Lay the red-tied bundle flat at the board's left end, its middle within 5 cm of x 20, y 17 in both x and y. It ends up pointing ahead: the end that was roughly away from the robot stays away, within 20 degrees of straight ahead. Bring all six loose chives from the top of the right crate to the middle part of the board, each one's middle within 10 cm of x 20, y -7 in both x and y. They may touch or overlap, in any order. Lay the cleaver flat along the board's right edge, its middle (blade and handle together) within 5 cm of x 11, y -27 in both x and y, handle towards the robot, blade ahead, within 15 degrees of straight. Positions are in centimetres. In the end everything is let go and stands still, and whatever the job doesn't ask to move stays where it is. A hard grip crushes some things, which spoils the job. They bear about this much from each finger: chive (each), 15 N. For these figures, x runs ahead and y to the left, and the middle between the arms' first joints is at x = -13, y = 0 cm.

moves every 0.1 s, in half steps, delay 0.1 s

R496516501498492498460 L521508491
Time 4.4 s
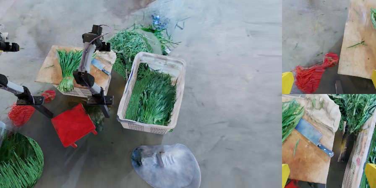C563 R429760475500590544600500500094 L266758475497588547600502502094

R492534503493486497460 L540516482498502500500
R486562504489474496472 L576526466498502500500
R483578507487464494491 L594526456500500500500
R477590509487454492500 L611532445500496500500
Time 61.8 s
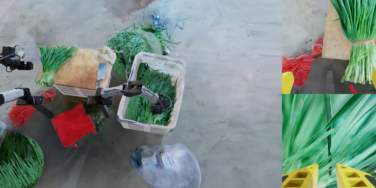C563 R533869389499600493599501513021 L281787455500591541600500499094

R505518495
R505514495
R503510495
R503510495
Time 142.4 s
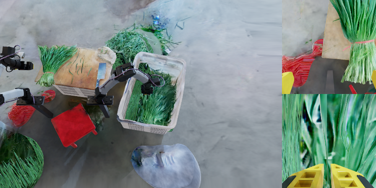C563 R514853433503600504598498482008 L281787455500591541600500499094

R419352553521498503500
R396370564515496508500
R380378577512496510500
R371394586510496511500
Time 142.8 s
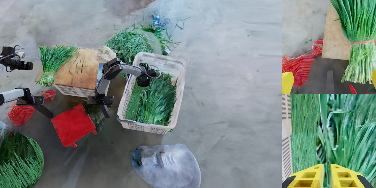C563 R504829442507599512599495485008 L281787455500591541600500499094

R365406587510500511500
R353436585508500511500
R344460582508502511500
R334480567506504511500
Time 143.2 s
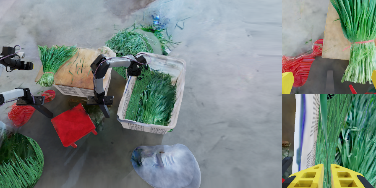C563 R484816457505599516599496491008 L281787455500591541600500499094

R334488555505504509500
R335492543505506505500
R338494536505508503500
R341496530504510501500
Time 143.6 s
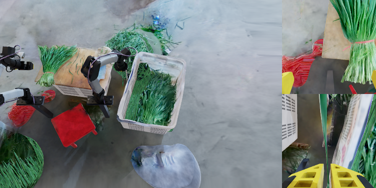C563 R456815467501599517600500497008 L281787455500591541600500499094

R346500527504510499500
R348502525504512499500
R350502525504514499500
R350502526506514499500
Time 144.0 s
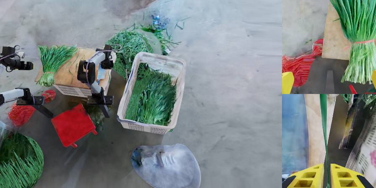C563 R427815471498599516600501502008 L281787455500591541600500499094

R352502526506516497500
R353504528506516497500
R352504536506516499500
R351500543508516501500
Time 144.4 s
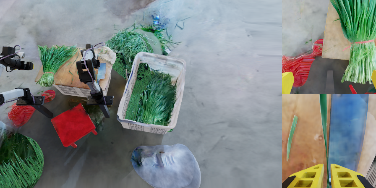C563 R401817473500599513600500505008 L281787455500591541600500499094

R349496545510514500500
R359504541510514500500
R368514538510512500500
R401534529508512501500
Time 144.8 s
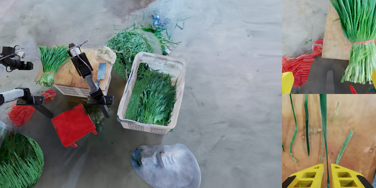C563 R376818478499599515600500505008 L281787455500591541600500499094

R427546523508512501500
R456548519508510501500
R468544519510508500500
R479526519510506502500
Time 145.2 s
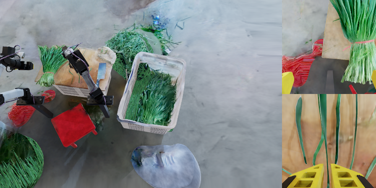C563 R367826479501599514600499502008 L281787455500591541600500499094

R488514516510504500500
R496508511508504501500
R499506508506502499500
R499506504
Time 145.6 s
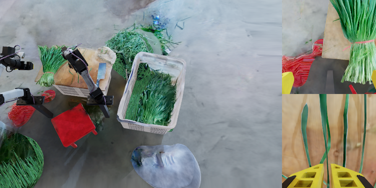C563 R365827480499599516600500501008 L281787455500591541600500499094

R500508502
R500508502
R502506500
R502504500
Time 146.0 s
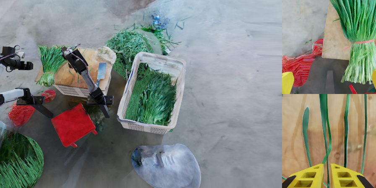C563 R365828481500598518600500500008 L281787455500591541600500499094

hold
hold
hold
R500500498500500500514
